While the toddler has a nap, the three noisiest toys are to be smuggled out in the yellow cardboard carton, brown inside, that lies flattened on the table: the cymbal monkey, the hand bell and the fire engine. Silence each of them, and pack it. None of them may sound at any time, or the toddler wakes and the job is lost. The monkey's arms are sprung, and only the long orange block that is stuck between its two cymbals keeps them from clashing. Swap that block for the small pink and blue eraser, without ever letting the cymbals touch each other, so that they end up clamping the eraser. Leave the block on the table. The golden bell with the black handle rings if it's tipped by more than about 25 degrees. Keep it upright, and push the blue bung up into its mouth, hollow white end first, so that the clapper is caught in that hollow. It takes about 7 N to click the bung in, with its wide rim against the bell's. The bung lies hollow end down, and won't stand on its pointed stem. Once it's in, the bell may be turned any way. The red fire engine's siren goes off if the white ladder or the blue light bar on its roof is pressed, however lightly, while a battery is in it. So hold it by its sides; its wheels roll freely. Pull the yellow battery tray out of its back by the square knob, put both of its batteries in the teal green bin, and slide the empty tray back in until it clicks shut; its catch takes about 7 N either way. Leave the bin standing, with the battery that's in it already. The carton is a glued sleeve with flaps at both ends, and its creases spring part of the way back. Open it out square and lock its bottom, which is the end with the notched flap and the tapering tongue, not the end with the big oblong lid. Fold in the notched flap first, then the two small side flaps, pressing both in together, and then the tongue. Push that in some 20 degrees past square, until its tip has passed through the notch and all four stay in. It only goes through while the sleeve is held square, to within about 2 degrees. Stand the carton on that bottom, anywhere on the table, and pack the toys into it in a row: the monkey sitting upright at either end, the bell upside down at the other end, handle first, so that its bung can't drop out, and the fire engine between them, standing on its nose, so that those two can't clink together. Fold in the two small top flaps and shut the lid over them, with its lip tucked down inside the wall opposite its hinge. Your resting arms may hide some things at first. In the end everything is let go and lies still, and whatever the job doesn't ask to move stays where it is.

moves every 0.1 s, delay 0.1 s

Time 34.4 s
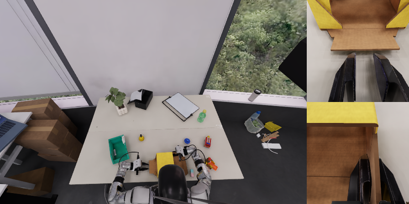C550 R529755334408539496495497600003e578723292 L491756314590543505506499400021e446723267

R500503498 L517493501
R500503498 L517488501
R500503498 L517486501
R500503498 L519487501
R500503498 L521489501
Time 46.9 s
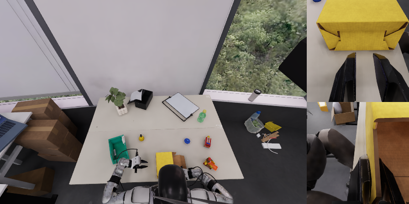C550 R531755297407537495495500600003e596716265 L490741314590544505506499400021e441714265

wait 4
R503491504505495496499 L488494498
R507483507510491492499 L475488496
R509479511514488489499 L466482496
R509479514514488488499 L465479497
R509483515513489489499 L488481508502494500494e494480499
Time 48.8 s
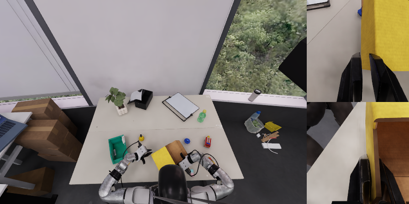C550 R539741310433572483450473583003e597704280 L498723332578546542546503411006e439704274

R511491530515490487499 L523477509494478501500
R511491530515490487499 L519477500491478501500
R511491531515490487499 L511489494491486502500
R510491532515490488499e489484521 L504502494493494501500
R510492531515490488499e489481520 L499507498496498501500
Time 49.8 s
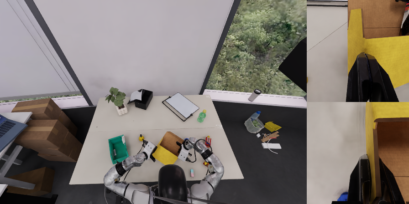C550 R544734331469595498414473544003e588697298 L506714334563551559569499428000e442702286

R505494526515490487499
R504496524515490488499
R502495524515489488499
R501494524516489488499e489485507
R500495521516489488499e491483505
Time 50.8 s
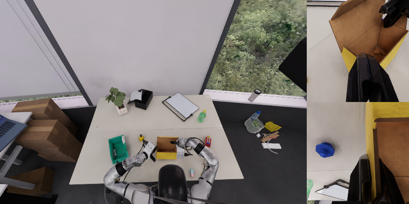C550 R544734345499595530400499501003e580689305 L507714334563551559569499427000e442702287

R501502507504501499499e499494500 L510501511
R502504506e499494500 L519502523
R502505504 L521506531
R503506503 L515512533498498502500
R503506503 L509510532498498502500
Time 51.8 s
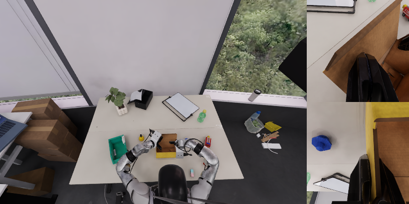C550 R543735347500593536400500499003e579687305 L517717354563552557569497427000e455705302

R503505502 L498515528
R503505502 L498517527503499501500
R503505502 L488502509503499501500
R503505503 L481488494503499501500
R503505503 L481479484
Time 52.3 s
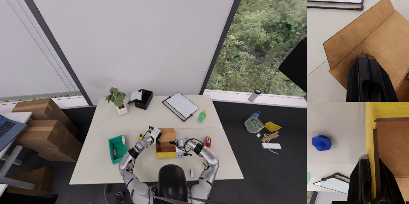C550 R543735347500593536400500499003e579687305 L514724363561553559570498429000e458706304

R503505502 L494482487501502498500
R503505502 L495484489501502498500
R503505502 L494485490
R503505502e500497500 L492485489
R503505503e499497500 L495486490
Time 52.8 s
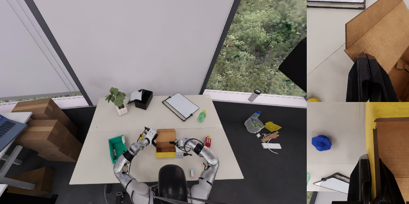C550 R543735347500593536400500499003e579687305 L508719358561553559570499429000e452703300

R503505502 L496488492
R504505502 L496489494
R504505502 L496490494
R504505502 L496491494
R504505502 L497490494
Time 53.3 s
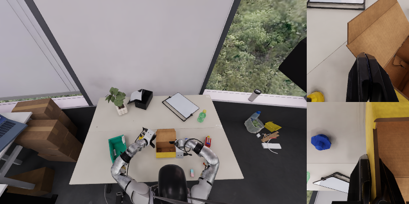C550 R543735347500593536400501498003e579686305 L505716356561553559570499429000e449702297

R504505502 L498492495
R504505502 L499494497
R504505501 L500495498
R504505502 L501495499
R503505502 L500495499e501504500
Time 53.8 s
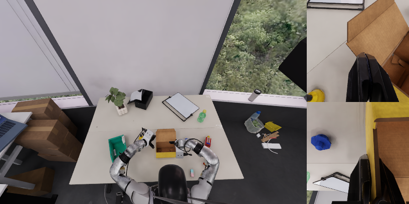C550 R543735347500593536400501498003e579686305 L504715355561552559570498429000e448701296

R504505502 L501495499
R504505502 L500496500
R504505502 L499497501
R504505502
R504505501
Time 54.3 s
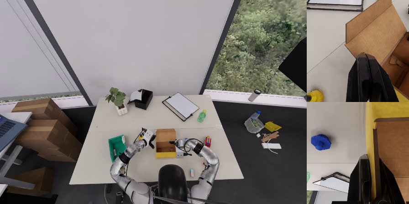C550 R543735347500593536400501498003e579686305 L505714354562552559569498428000e448702296

R504505501
R504505502
R504505502
R504505502
R504505502499502500515 L495501486501505497518
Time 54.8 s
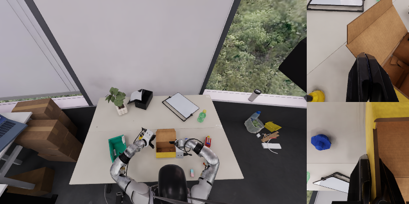C550 R543735347500593536400500498003e579686305 L504714354562551559570498428000e448702296

R504505502499502500515 L490501472502510494518
R500500500500500500510 L500500500500500500512
R500500500500500500500 L500500500500500500500
L498506499
L490514492496500501500
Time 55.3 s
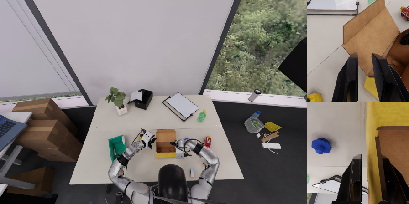C550 R543736346500594534400501498016e579686305 L502715351565550557567497426017e446702293

R501500502 L503497499
R500496504 L500499500
R499495505
R500495504
R500496504
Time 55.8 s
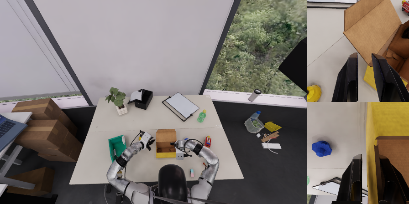C550 R543737345501594533400502498016e579687305 L502716350566551556566496425017e445702291

R500497502
R500498502
hold
hold
hold
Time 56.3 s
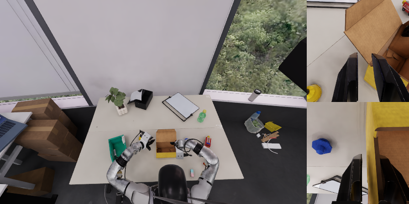C550 R543736346501594534400501498016e579686305 L501716350566551556566496425017e444702290

hold
R500499499500500500512 L500498485501502497516
R500498499500500500512 L500496470502505495516
R500497498500500500507 L503490459504508492509
R500498498 L508485471505507492500
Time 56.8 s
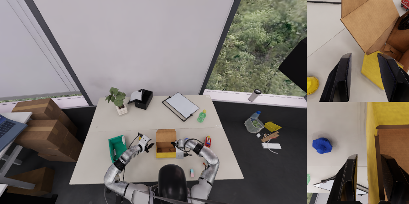C550 R543736346501594534400502498027e579686305 L499718344567551554566494425032e442702285

R499491495499500500513 L510494475506508493517
R499484494499500501513 L509506473507509493517
R499479492499500501507 L506518468507510495509
R499487492 L506505480509508496500
R498482491 L509503480509506498506
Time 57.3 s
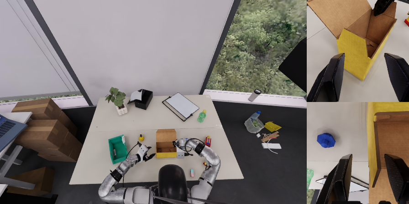C550 R544730345501594535400502499040e580683304 L500722331577541548556490418049e438703271

R499475490e501480494 L510509473508505498506
R499467489e500475492 L512516465507506498500
R501482489 L510507476507505499500
R501483488496500500505 L507500489505504500500
R502475489497500499505 L504498496
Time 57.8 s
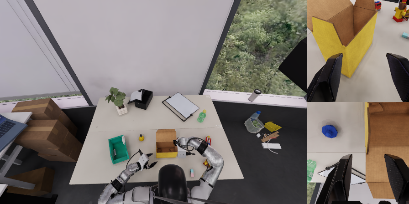C550 R543718342500593536400501498041e580675301 L503727321581535547551497414055e439707262

R501465488 L503500497
R501475491e497479491 L502501497
R510499498498502505500e508491489 L502501497
R523523505496504508500 L502501497
R530534509496504510500 L502501498
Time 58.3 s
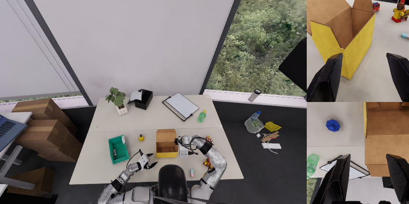C550 R545708340498593536400498499045e580669297 L504726320582534546549498413055e439708262

R519523506498501507500 L501501498
R523516503497504504500
R528514500495507503500
R537518499492510503500 Le498494502
R526515498494507502500 Le498493502
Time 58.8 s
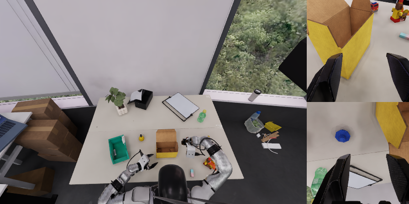C550 R557717341492594532401489507045e588674293 L504726319582534545549498413055e439708262

R527513495493507501500
R532514491491509500500
R539516489489512500500
R538516486488512501500
R538516484488512501500
